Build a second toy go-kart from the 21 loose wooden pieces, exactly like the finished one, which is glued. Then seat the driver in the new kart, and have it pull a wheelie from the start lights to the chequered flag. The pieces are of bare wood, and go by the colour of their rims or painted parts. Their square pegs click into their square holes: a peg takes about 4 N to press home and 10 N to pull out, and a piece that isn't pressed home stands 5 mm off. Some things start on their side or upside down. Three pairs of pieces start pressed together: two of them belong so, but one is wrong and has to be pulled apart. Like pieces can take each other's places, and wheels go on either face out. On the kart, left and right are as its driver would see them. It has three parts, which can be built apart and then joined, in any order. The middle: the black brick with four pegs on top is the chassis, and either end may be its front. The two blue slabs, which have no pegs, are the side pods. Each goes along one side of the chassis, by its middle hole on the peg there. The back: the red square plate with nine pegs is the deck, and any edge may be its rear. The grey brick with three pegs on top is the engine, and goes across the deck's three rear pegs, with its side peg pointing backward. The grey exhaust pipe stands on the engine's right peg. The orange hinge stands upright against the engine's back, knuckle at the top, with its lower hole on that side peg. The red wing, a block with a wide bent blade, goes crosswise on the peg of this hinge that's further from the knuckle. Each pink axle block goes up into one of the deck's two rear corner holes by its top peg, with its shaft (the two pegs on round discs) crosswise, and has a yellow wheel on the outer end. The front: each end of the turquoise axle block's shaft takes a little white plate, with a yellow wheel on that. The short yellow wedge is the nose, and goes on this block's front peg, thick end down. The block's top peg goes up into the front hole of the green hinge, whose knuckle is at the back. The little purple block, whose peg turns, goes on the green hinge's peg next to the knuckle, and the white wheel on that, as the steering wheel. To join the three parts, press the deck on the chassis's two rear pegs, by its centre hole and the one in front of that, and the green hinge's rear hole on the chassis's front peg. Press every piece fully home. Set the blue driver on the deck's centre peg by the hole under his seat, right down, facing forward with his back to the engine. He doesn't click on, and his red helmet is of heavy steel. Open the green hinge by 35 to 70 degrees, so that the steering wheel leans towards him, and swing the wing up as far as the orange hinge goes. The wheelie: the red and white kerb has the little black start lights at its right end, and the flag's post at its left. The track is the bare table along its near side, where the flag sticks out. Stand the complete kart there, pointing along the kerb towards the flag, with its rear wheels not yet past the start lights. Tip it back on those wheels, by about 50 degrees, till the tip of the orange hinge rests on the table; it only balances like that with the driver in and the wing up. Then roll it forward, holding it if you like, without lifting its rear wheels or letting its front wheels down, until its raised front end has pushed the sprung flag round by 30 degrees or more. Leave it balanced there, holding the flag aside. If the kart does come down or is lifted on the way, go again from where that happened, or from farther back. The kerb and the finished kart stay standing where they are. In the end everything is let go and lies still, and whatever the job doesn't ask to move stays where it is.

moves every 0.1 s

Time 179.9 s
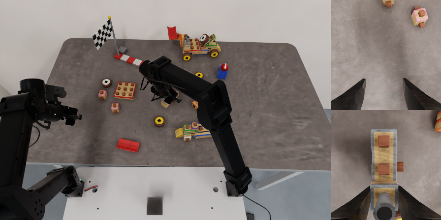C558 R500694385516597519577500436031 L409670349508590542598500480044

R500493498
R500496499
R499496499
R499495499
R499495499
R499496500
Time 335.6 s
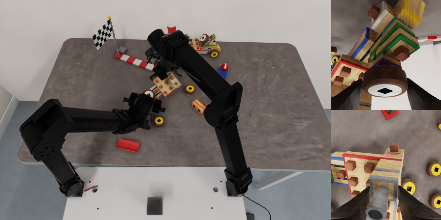C558 R502668400501592538579476557032 L483683383516546587404487524051

R486495484494495506490 L492521497494500505490
R487496485495495506490 L493518498495500505490
R487497486495495506490 L492518498495499505490
R490498491497497504490 L494513498497499503490
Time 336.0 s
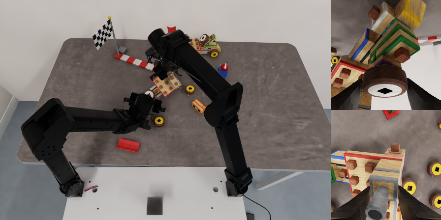C558 R503667400501593538579476557032 L483683383516546587404487524051

R493499494498498503490 L495509498498499502490
R495499496499498502490 L497506499498500501490
R496500499500499501490 L498504499498500501490
R496499498 L498505499
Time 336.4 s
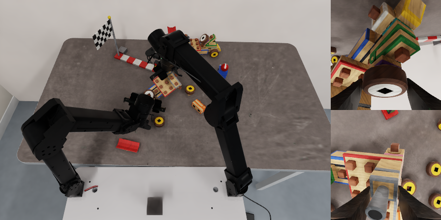C558 R503668400501592538579475557032 L483683383516546588404487524051

R497499499500499501490 L498502499499500501490
R499499501500500500490 L499500499500500500490
R501499503501500499490 L500497499500500499490
R502500503502501499490 L501495499
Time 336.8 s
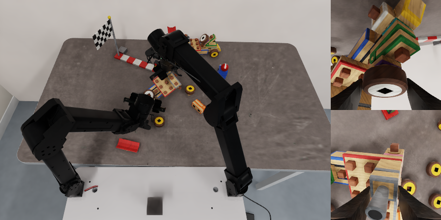C558 R502668400502592538579475557032 L483683383515546587404487524051

R502499503 L501496499
R501498503 L501496500
R501497502 L501495501
R502497502 L501495501
